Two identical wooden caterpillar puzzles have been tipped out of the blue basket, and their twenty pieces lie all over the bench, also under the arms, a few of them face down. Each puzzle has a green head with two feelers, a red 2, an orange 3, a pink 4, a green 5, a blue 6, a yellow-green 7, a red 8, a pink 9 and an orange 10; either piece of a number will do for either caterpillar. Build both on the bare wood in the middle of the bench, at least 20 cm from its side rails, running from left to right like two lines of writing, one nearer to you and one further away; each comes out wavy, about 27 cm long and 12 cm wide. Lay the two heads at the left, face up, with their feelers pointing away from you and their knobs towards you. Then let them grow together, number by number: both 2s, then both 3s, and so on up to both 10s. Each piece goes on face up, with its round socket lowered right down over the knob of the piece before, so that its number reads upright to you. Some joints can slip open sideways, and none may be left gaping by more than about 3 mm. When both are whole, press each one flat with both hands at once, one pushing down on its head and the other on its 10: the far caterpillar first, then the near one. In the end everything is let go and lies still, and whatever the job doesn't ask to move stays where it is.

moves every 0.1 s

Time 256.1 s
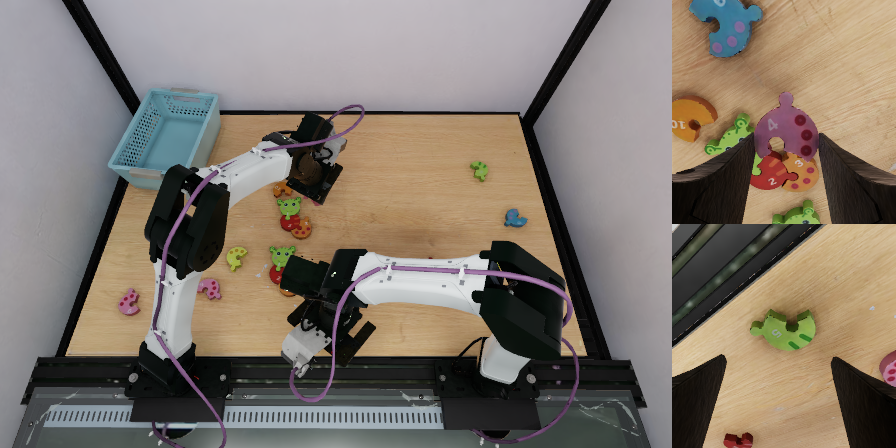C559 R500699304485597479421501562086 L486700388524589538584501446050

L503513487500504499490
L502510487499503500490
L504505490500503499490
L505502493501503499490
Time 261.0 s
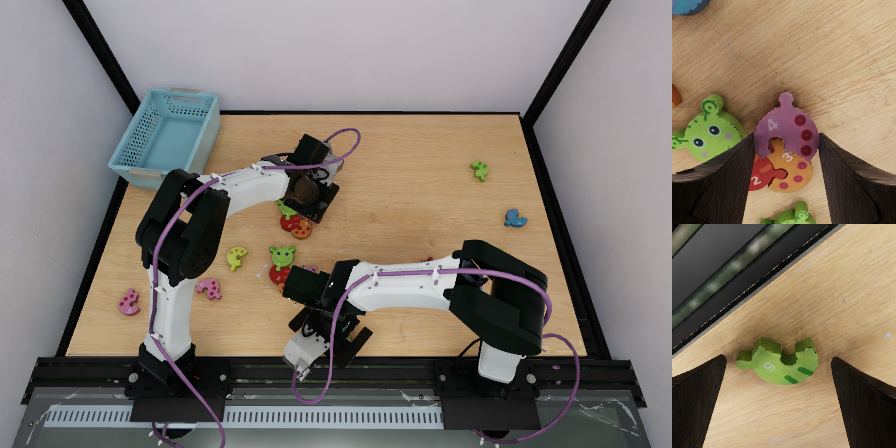C559 R499710305484597480421500561086 L484708380525590536583499444050

L497500495
L498500497
R499499500 L499500498
hold
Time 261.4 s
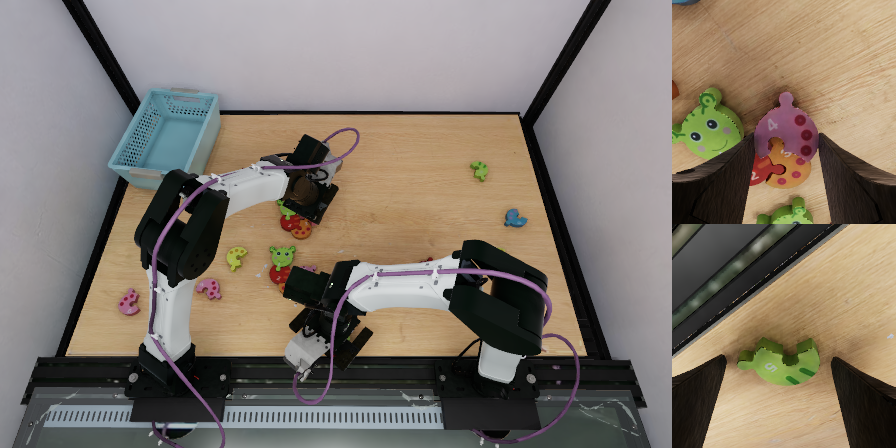C559 R499711305484597480421500561086 L484708379524590535584498446050

hold
hold
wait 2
L499501499501500500509
L498502498
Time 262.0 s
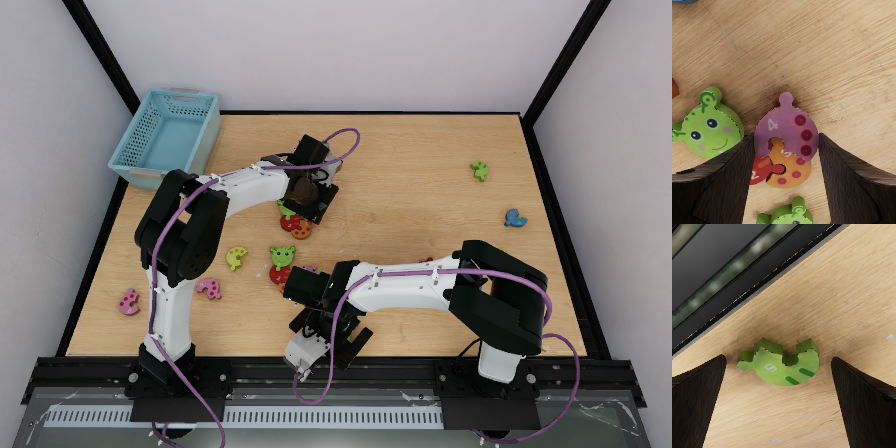C559 R499711305484597480421500561086 L483708378524590535584499446050

L498504498
L499505499
L501505501
L501506501
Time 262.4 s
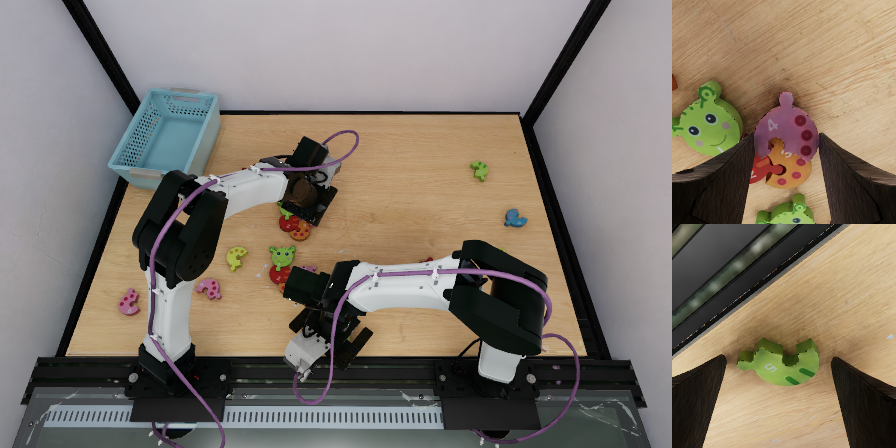C559 R499711305484597480421500561086 L483708378523591535584499446050

L501507501
L501507501
L501507502
L502507502
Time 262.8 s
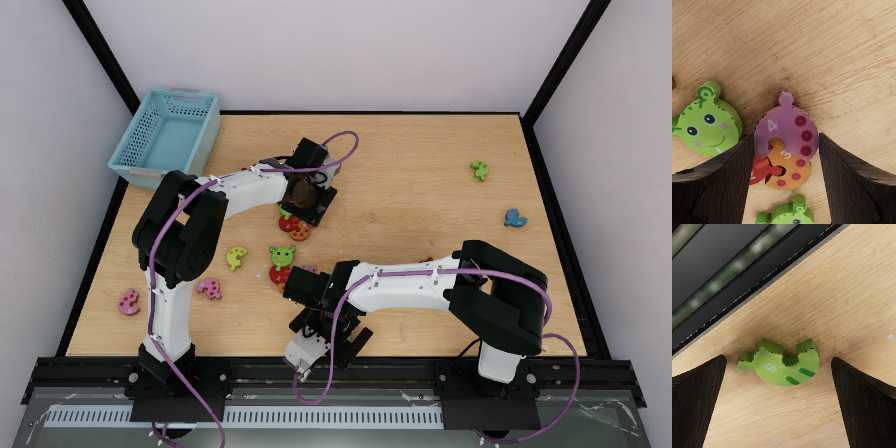C559 R499711305484597480421500561086 L482708377523591535584499446050

L502507503
L502506503
L502506503
L502506503
L502506503
L502506503
L502505503
L502504502
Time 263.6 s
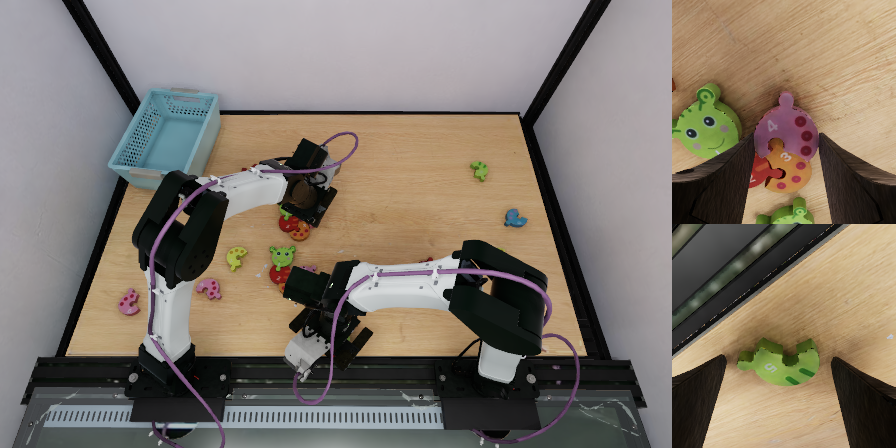C559 R499711305484597480421500561086 L483709378524590536584499446050

L501504502
L501504501
L501504501
L500503500
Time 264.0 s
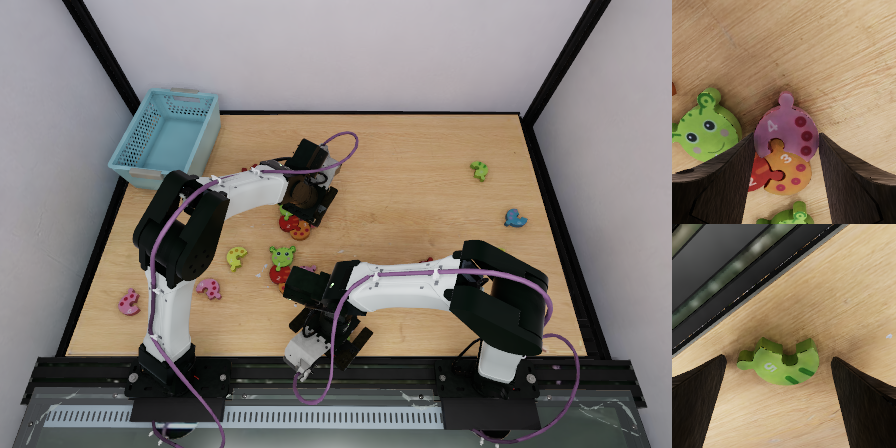C559 R499711305484597480421500561086 L483709378524590537584499446050

L500503499
L500502499
L500502499
hold
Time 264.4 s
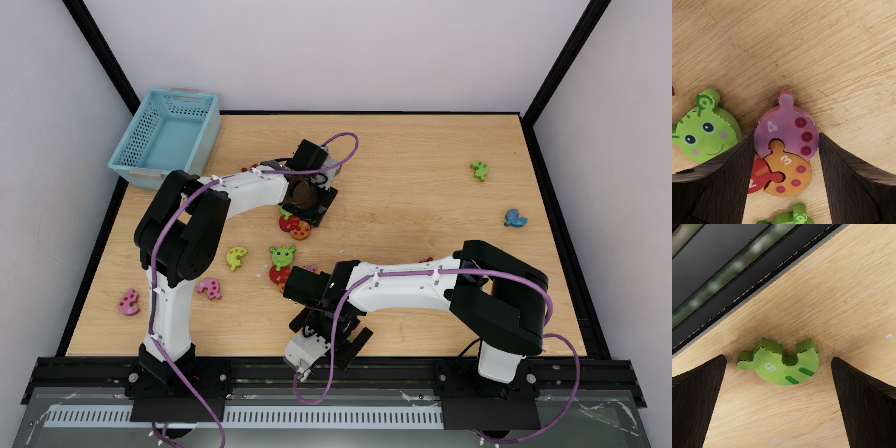C559 R499711305484597480421500561086 L483710378524590537584499446050

hold
hold
hold
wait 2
L500498500
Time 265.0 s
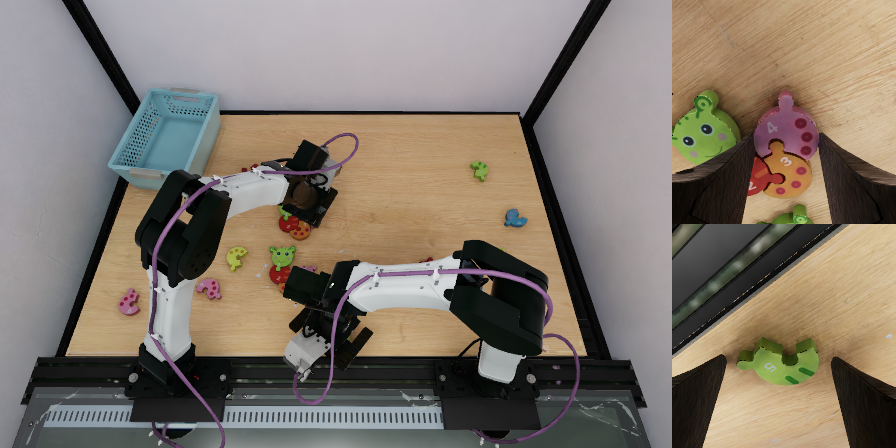C559 R499711305484597480421500561086 L483710378524590536584499446050

L500496500500500500518
L500494500500500500518
R500499500500500500463 L500493501500500500514
R500500500500500500463 L501492501
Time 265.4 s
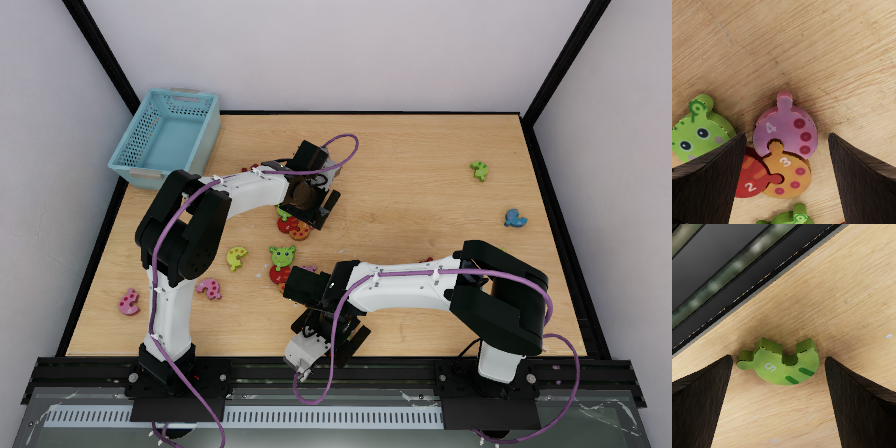C559 R499711305484597480421500561075 L483711378524590536584499446067

R500500500500500499474 L503477506503500498500
R500500500500500499489 L505462510506500496500
R500500500500500499488 L506461511507500496500
R499493500501500501488 L508449515509501494500
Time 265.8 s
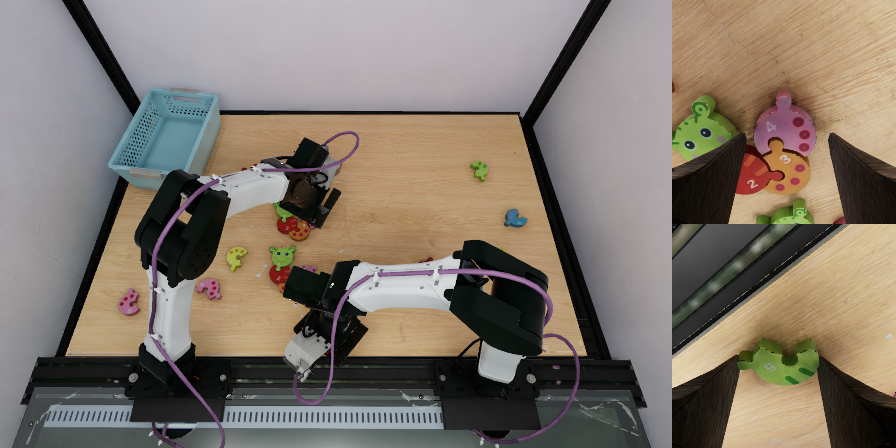C559 R499711305484597480421500561062 L483709378523591535584499446067

R499486500 L510438517511501493500
R499486500501500502490 L509441517511501493500
R495473502502501506490 L509446518512503492500
R491463503503501509490 L507456517511506491500
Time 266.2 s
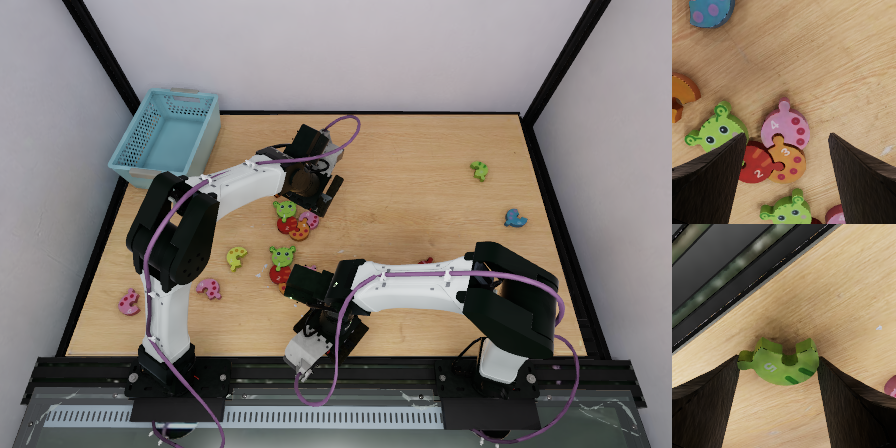C559 R499706305481596481421496561062 L485699381527587541584499446067

R491464504503501508490 L506465515509507493500
R490466504502500508490 L507463521511512490500
R490471505501500508490 L508459528514516488500
R494477511497500507490 L507456535517521485500
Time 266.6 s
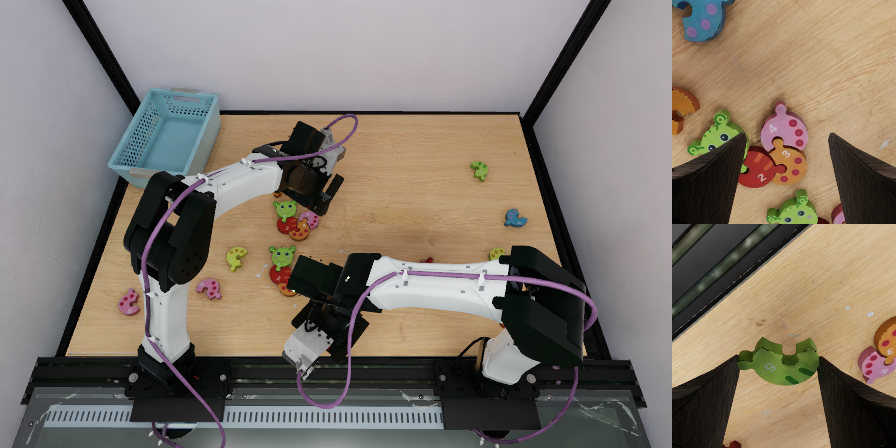C559 R497697305474595483421489560062 L486698383534586539578496438067

R495478518494500507490 L507454539518524484500
R493479530490501508490 L508457538518526484505
R493480540489503509490 L509461535517526484505
R494486534489502508490 L509469528515523487500
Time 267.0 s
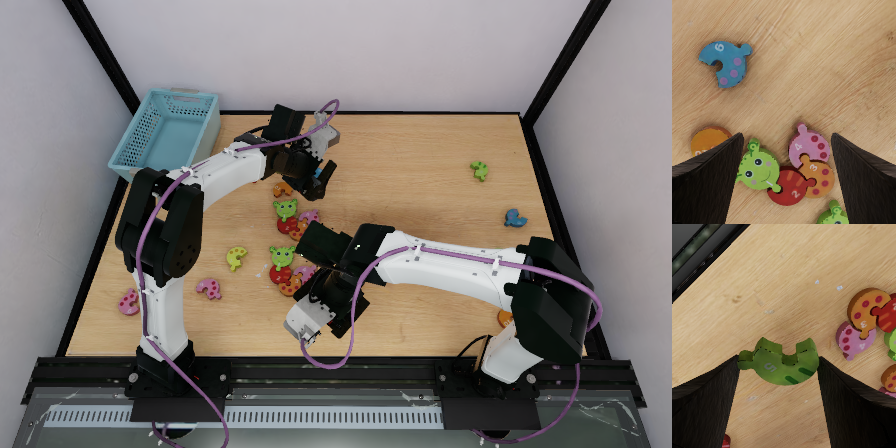C559 R496690315465591480425485564062 L486691391552576539565494424072

R495496533487502506490 L507482525512523488500
R496502532486502505490 L506490523510523489500
R495503527487501504490 L505490521509520490500
R496505531488502505490 L503493521509521489500
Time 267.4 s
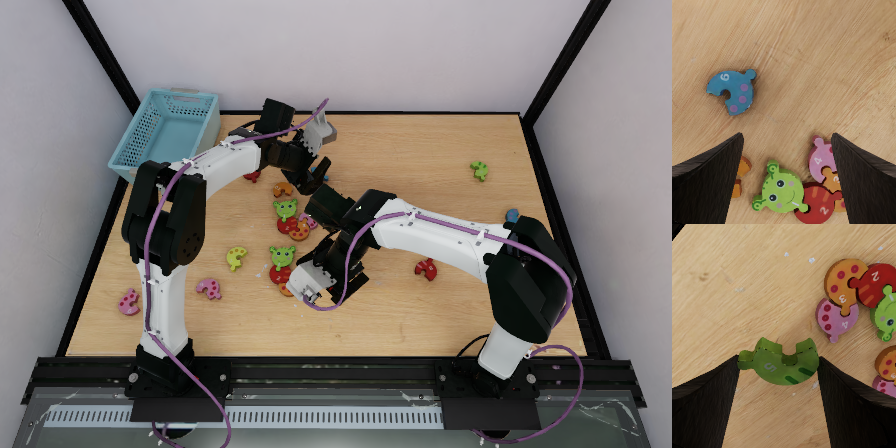C559 R496690325460588474428488569062 L486693395562572532552493415072

R496506530487502505490 L502494520508523488500
R495509532487503505490 L503496524509524487500
R496513534486504505490 L500499523508524487500
R497514529487504505490 L499501519507522487500
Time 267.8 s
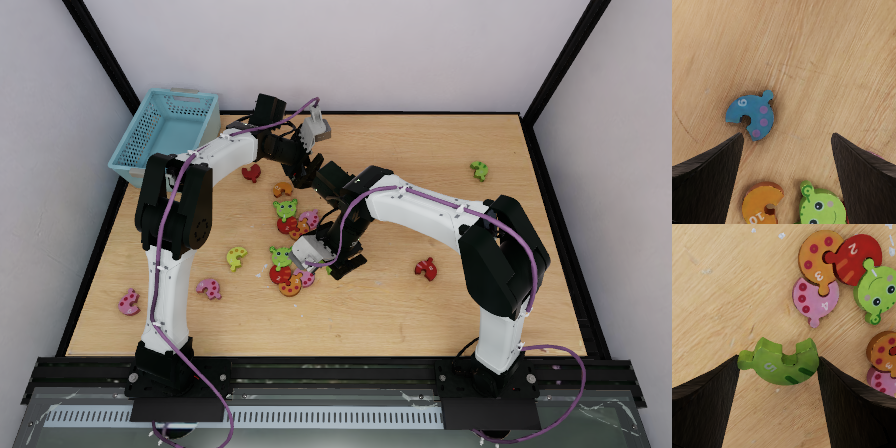C559 R495693337456584468432492573062 L486697403574564522534494406072

R497513525488503505490 L501500515506521488500
R496514521488502505490 L502496513506518489500
R495515520489503505490 L502492511506516489500
R491517519491503506490 L501490509506514490500
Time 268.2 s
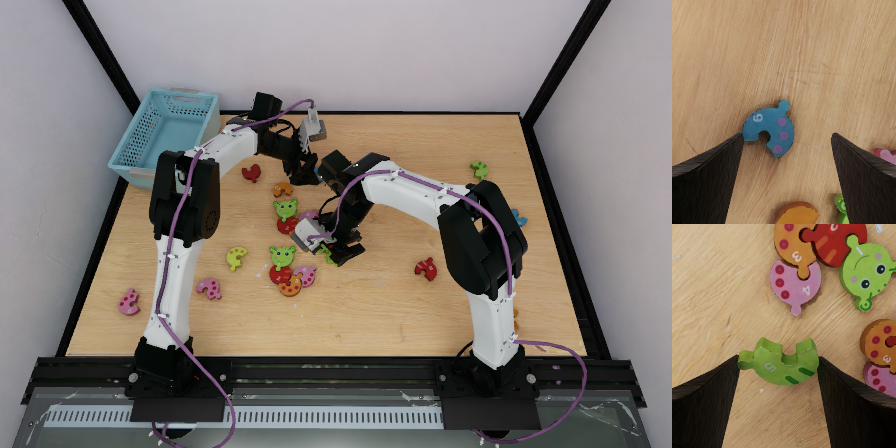C559 R494697345452580463435496576062 L487701408580558514520495402072

R489517517493503506490 L500488508506512491500
R488513513496502506490 L499487506505509492500
R489512507496501505490 L498487504504507493500
R491511502496501504490 L498487504503506494500
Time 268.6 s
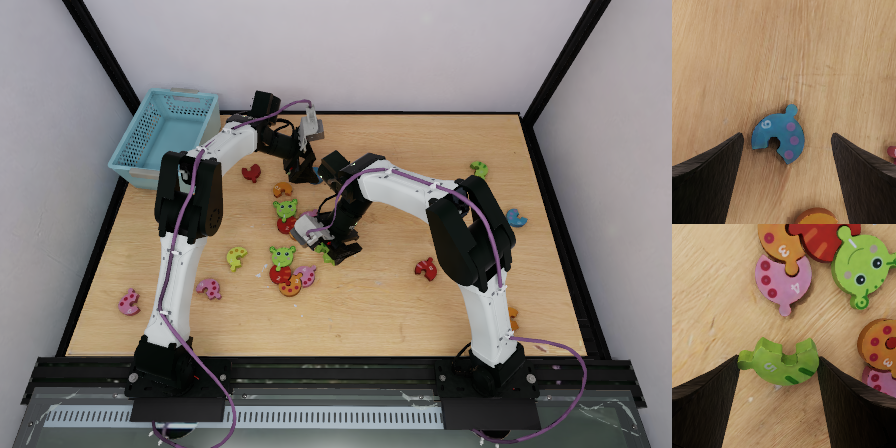C559 R492700347450578462436497576062 L487701410583555510514497401072

R493512499495501503490 L498487505503505494500
R494514497495502502490 L497487505503504494500
R495514496495502501490 L496488503502503495500
R495515494495502501490 L497487502502503495500
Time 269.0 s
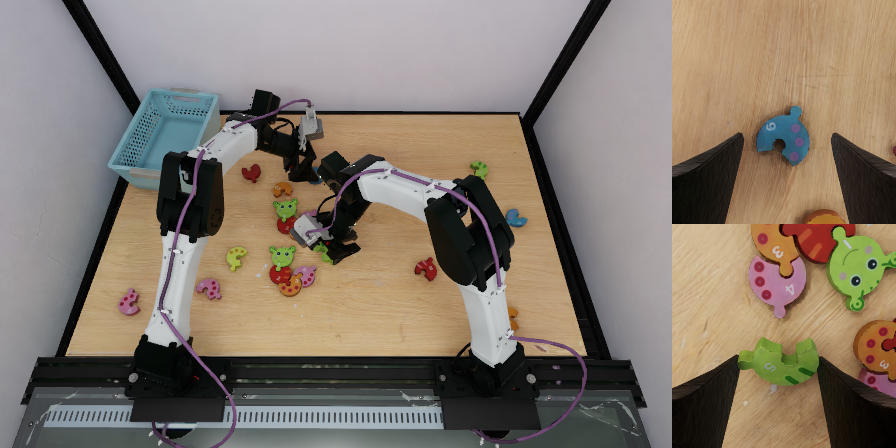C559 R492701347449577462436495577062 L487701411584554509512499401072

R495516492494501500490 L497487502502503495500
R495516490494501500490 L497487502502503495500
R496515491494501500490 L497487502502503495500
R497514491494501500490 L497489502501502496500
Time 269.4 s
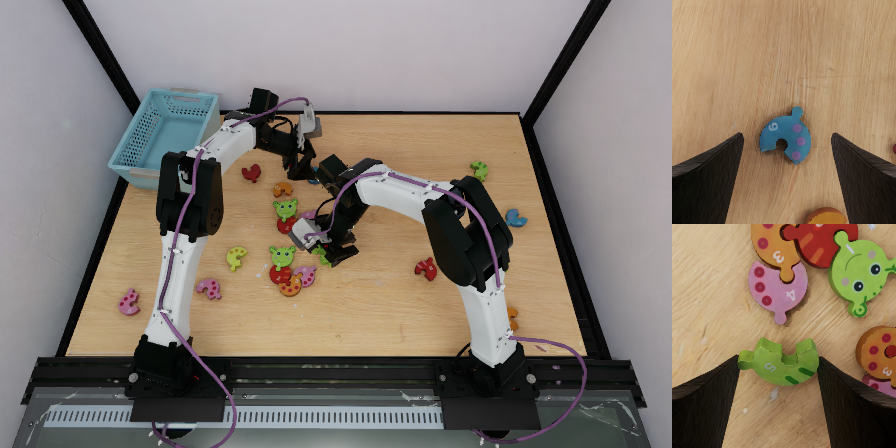C559 R491703347449577462436495577062 L487700412585553509511499401072

R498512493494501500490 L498493501501501497500
R498511493494501500490 L501497499
R498511493494501500490 L502500498
R498511493494501500490 L502500498
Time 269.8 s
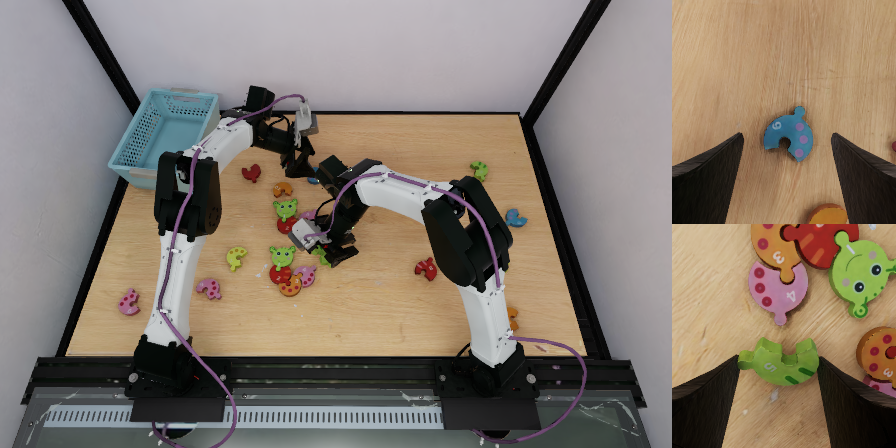C559 R491703346449577462436495577062 L486698412586550508510500400072

R499511493494501500490 L501501499
R499511493494501500490 L501501499
R499510494494501499490
R499507496496501500490
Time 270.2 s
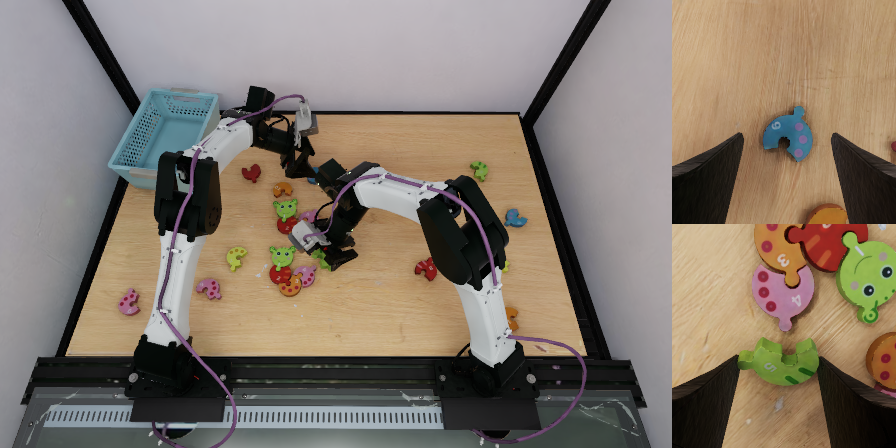C559 R490705345449576460436498577062 L486698412586550508510499400072

R499502498
R499498500
R499497501 L500498501
R500497501 L500497501
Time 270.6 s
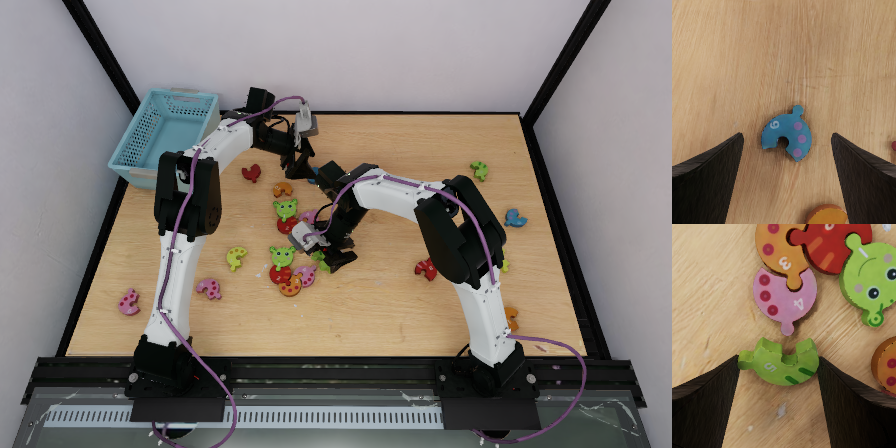C559 R490706344449575458437500578062 L486699412586550508510499400072

R500497501 L500497501
R500498501 L500496502
R500498501 L500496502
R500498501 L500496501
R500498501 L500496502
R500498501 L500496502
R499499500 L504503503502501500500
R498500499 L508511505503501500500
R498500499 L508510505503501500500
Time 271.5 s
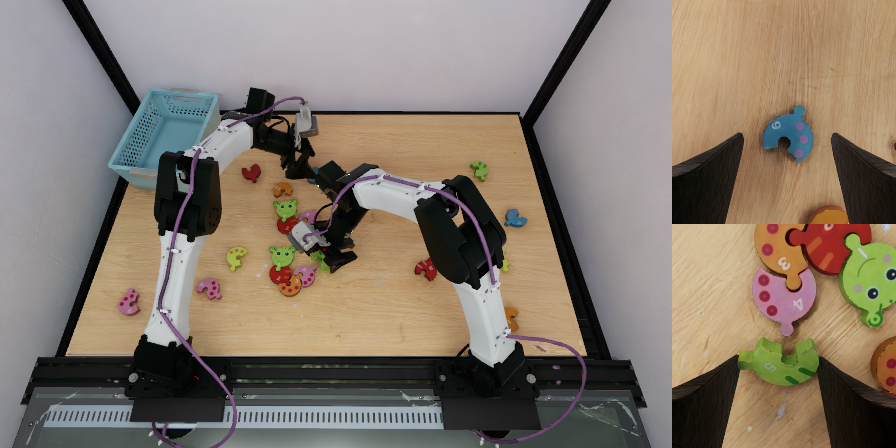C559 R490706344449575459437500578062 L486699413586550509510501400072

R497501498 L506517503
R497500498 L503524499
R497500498 L501527498498500501500
R497501497 L501531495496500501500
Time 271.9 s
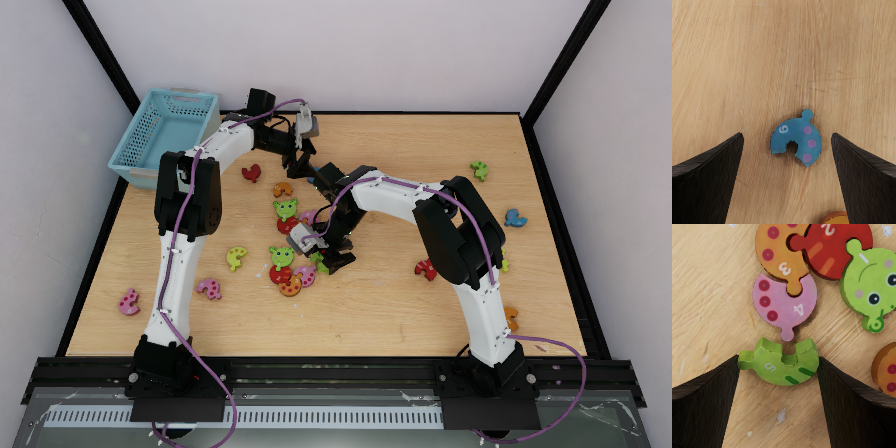C559 R489707344449575459437500577062 L487699414587549510509504401072

R497501498 L501531496496500501500
R498501498 L501530495496500501500
R498501498 L501532495495500502500
R498501497 L500533494494500502500
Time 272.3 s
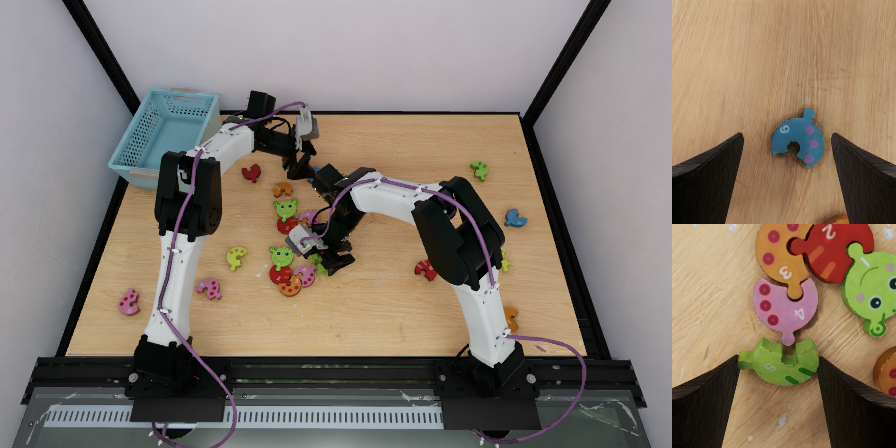C559 R489707343449575459437500578062 L487701414587548511509505401072

R497502496 L500532494494500502500
R497502495 L500531494494500502500
R497502495 L501527494495500502500
R498502495 L501525494495500502500
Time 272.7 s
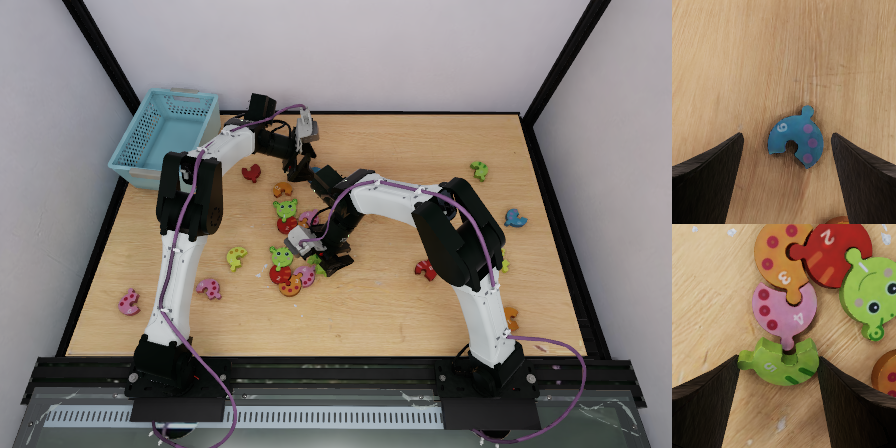C559 R488707343448575459437499578062 L487703414587549510509504401072

R498501495 L501524494496500501500
R499501495 L501524494495500501500
R500501495 L501525494495500502500
R500501496 L501523494495500502500
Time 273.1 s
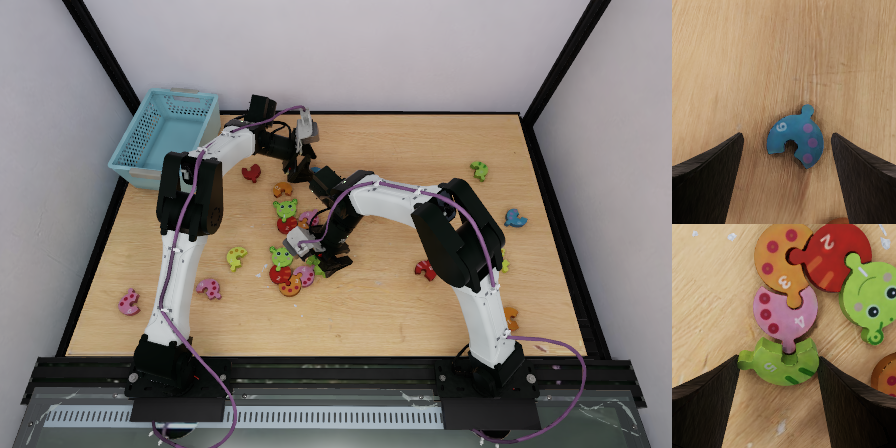C559 R487707342448575459437499578062 L487704413587549510509503401072

R501501497 L501521495496500501500
R501501497 L501515496497500501500
R501501497 L501506498
R501501497
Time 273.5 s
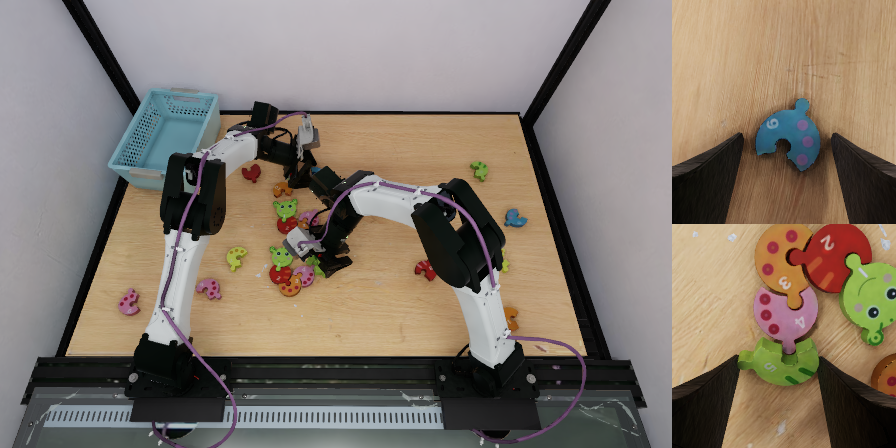C559 R487707342448575459437498578062 L487709412586550508509500400072

R501501497
hold
hold
hold
hold
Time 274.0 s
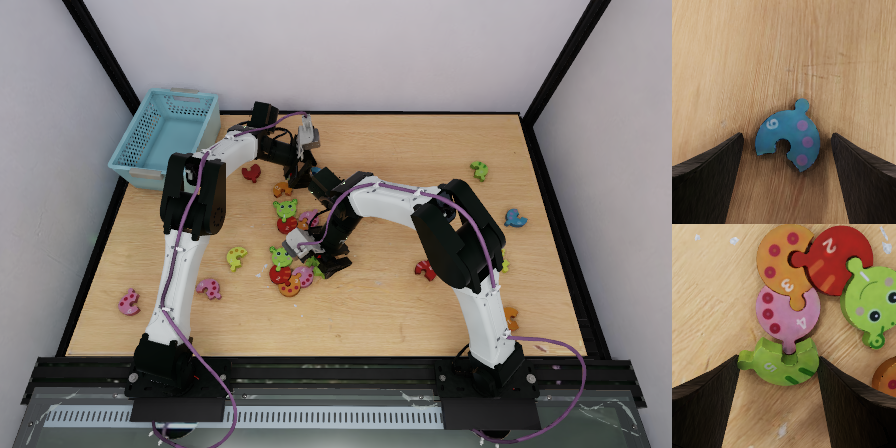C559 R487707341448575459437498578062 L487709412586550508509500400072

R500501499500500500509
R499502498
R499503498
R499504498500501500500
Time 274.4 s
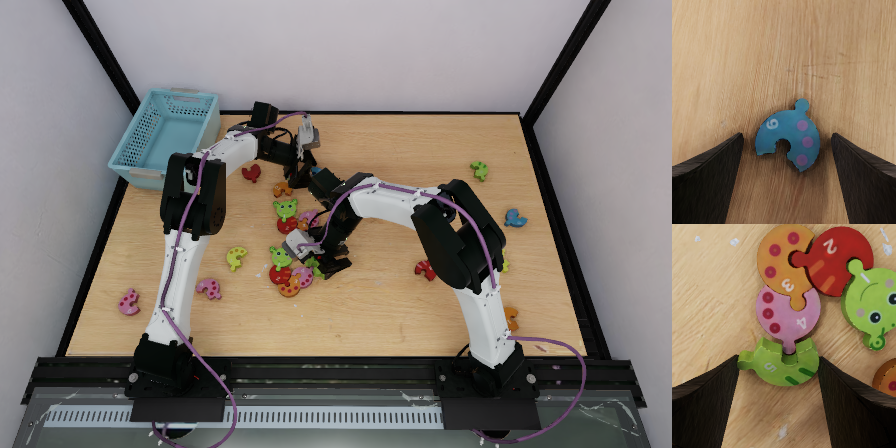C559 R487708341448575459437498577063 L487709412586550508509500400072

R499505499500502500500
R499505499
R500504500499503500500
R500503501
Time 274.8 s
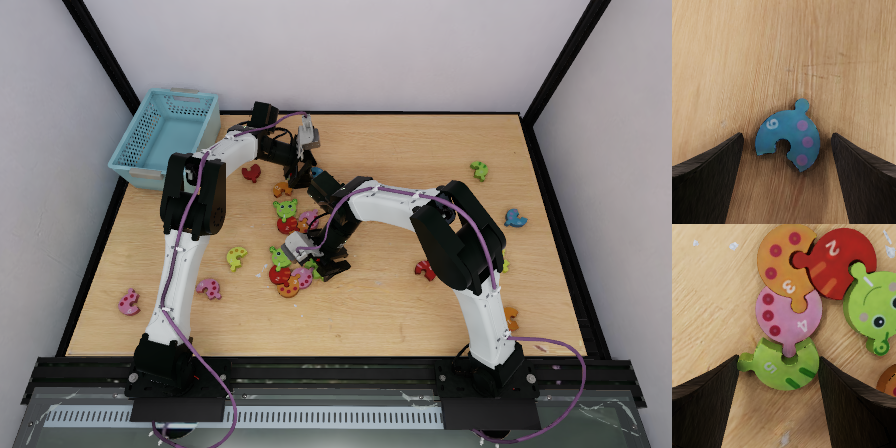C559 R486709340447575460438498578063 L487709412586550508509500400072

R500502501
hold
R500500502
R500500502
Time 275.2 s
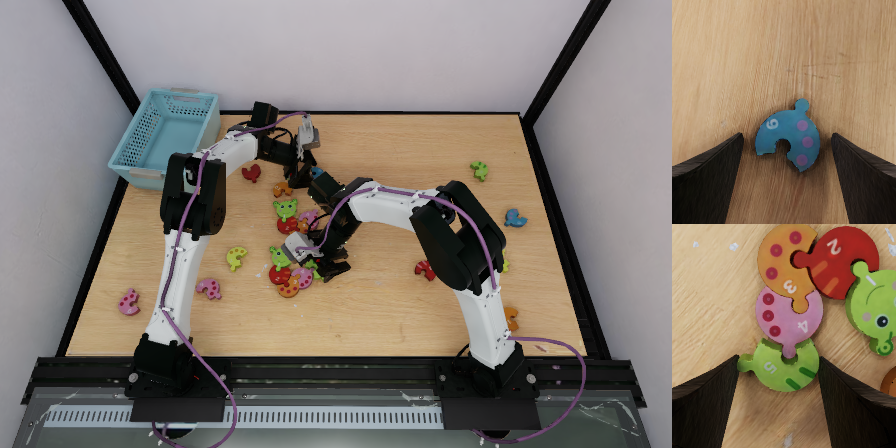C559 R486709340447575460439499579063 L487709412586550508509500400072

R500500503
R500500502
R500500502
R500500502
R500500502
R500500502
R500500502
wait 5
R499500500498503498500
R500500499495506497500
R500500499495507496500
R500501501495507497500
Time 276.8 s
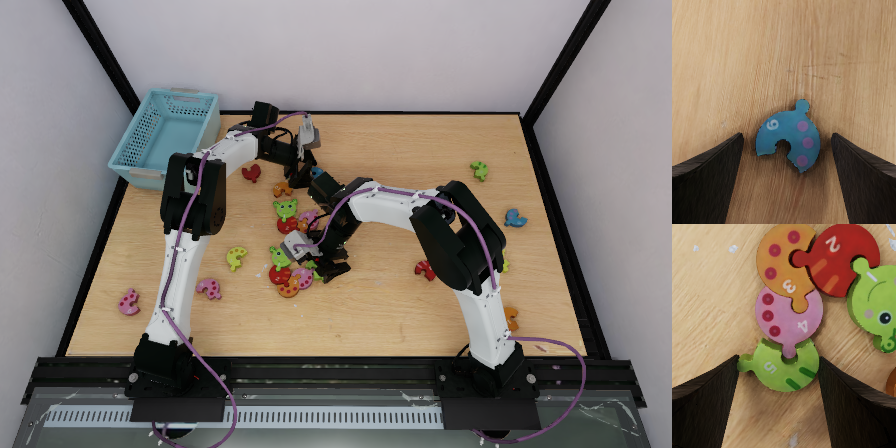C559 R487709340447575460442502581063 L487709412586550508509500400072

R499501501500501500500
R498501501504495503500
R498501501508490506500
R499501501510486507500
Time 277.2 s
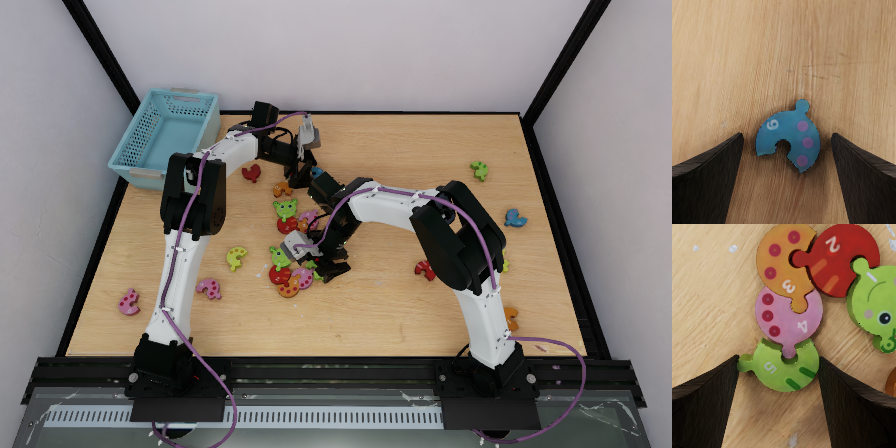C559 R487709340447575460440500580063 L487709412586550508509500400072

R500501500507491505500
R501501499503496502500
R501500499499501500500
R502500500497504498500
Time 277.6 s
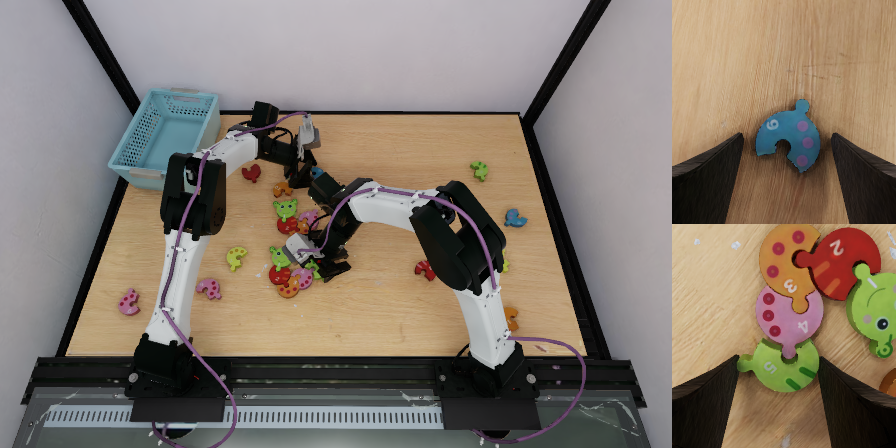C559 R486709340447575460437497578063 L487709412586550508509500400072

R502500499498504498500
R501500499498503499500
hold
hold
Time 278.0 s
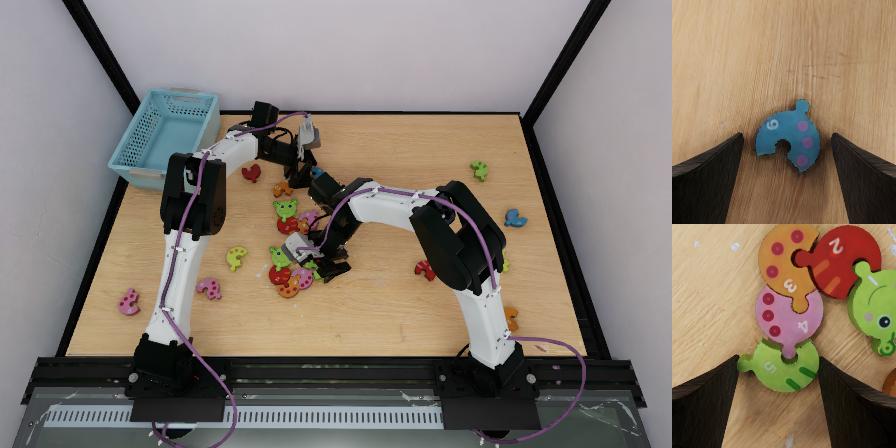C559 R487709340447575460439499579063 L487709412586550508509500400072

hold
R500498499500501500527
R500497500501500500527
R500496500501500501520
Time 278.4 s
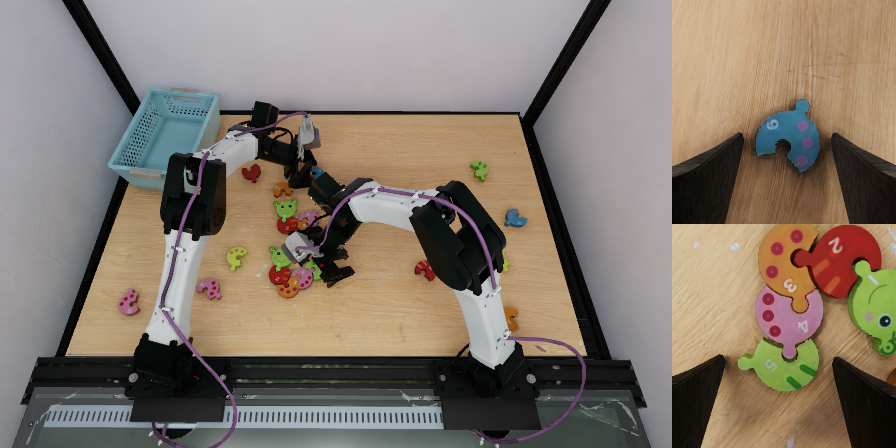C559 R487709340447575460439500579088 L487709412586550508509500400072

R501494501
R501479505503500503500
R501464508506499505500
R501451511509499508500
R500440515511500509500
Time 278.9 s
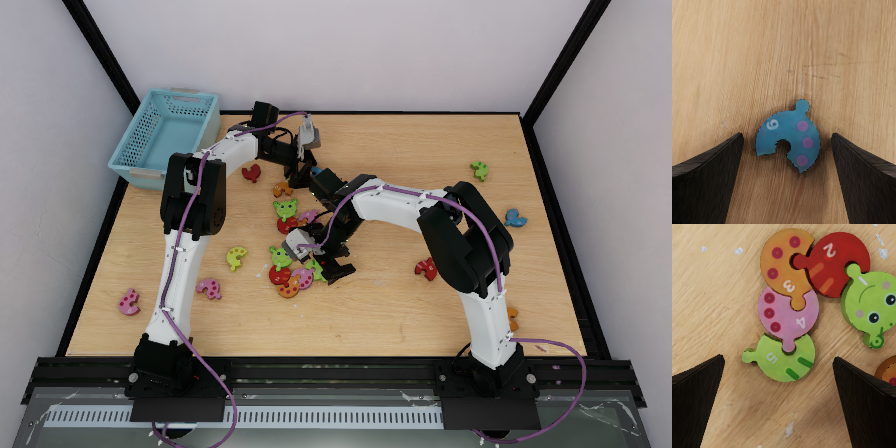C559 R487706340446574461439498579089 L487709412586550508509500400072

R503451517510503506500
R506466516507505501500
R514482515503510495500
R522490517501515490500
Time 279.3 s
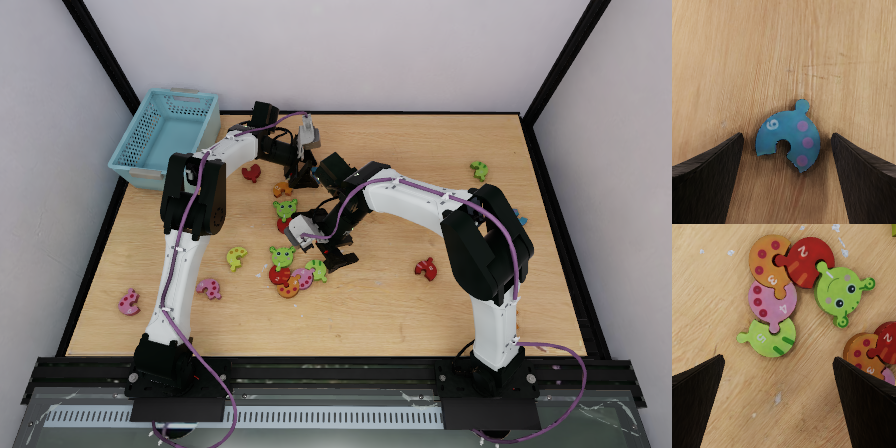C559 R488695343442574467442490581089 L487709412586550508509500400072

R528488522502520488500
R531484525503524487500
R532481527504526488500
R532482526503526488500
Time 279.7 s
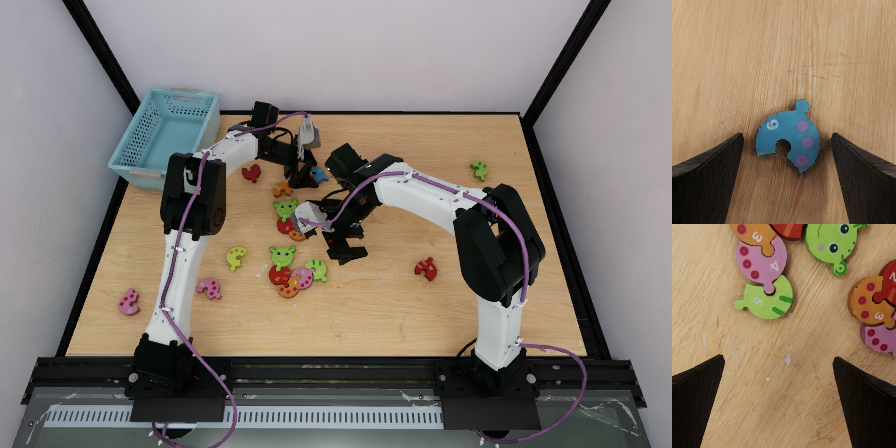C559 R496693349445581479461497592089 L487709412586550508509500400072

R533485525503527488500
R534488524502527487500
R534488524503528488500
R534486525504528489500
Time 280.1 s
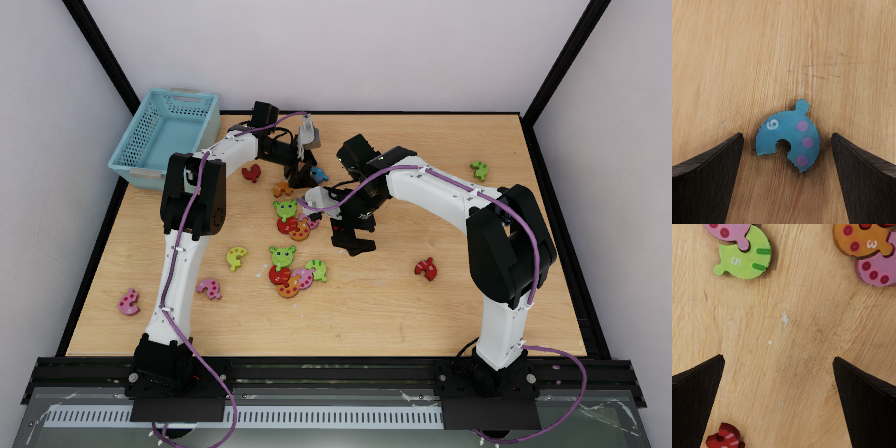C559 R505692355452587491484501599089 L487709412586550508509500400072

R533485526505528490500
R534485526505528490500
R533486526505529490500
R533486526505529491500
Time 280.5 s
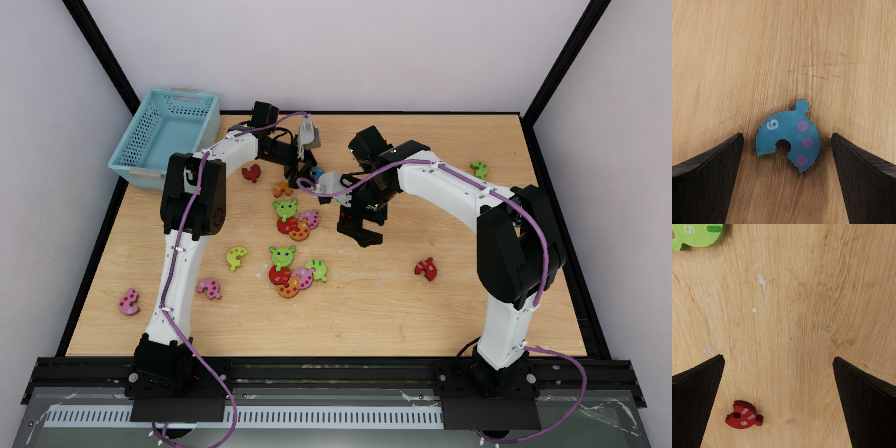C559 R513691360459591503510501600089 L487709412586550508509500400072

R532484528506529492500
R532482530508529493500
R531481531509529494500
R531481531510529494500
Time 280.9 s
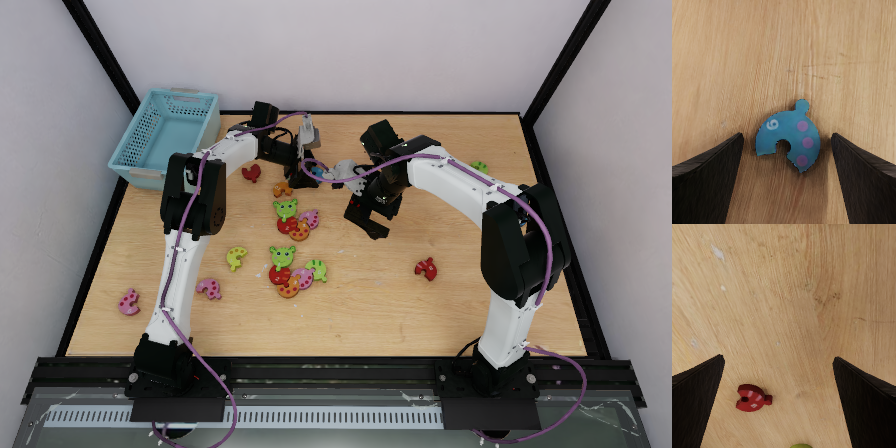C559 R522691365469594512535499594089 L487709412586550508509500400072

R530481532511530494500
R529481534512530495500
R521481530511522496500
R519482529512520497500
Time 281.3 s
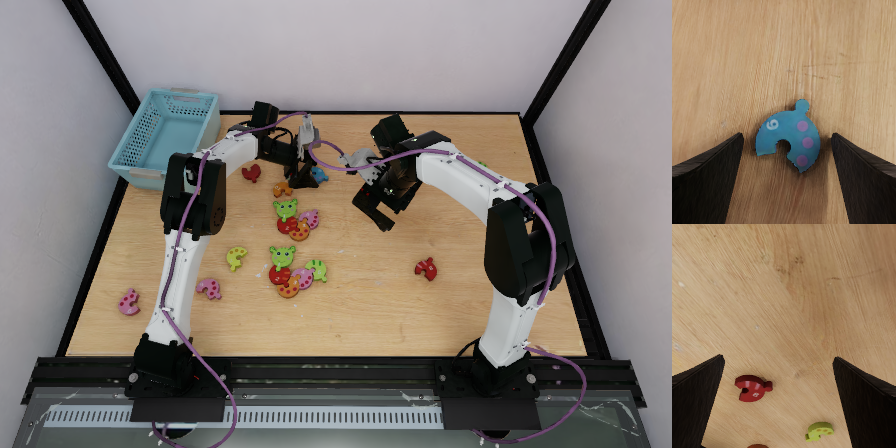C559 R530690370479595521556494583089 L487709412586550508509500400072

R518483528511519497500
R518485526511519497500
R515485524510515498500
R513486524510513498500
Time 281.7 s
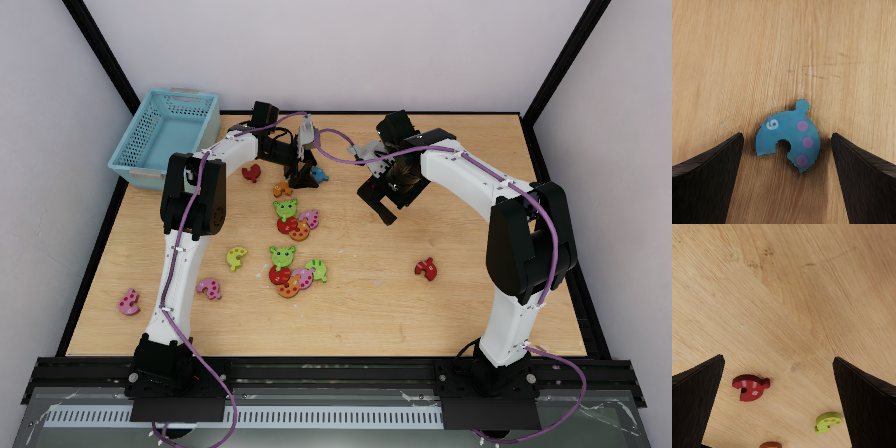C559 R533690373484595526567491574089 L487709412586550508509500400072

R511486523510511498500
R511486523510511498500
R512487523510511498500
R512487523510511498500
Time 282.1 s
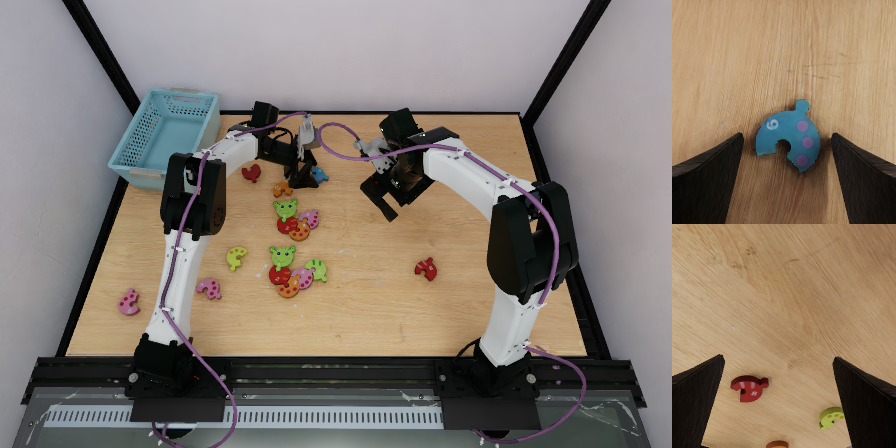C559 R535689374487595528572489568089 L487709412586550508509500400072

R513488523509511498500
R511488521509509498500
R508488519508507498500
R505490517508505498500
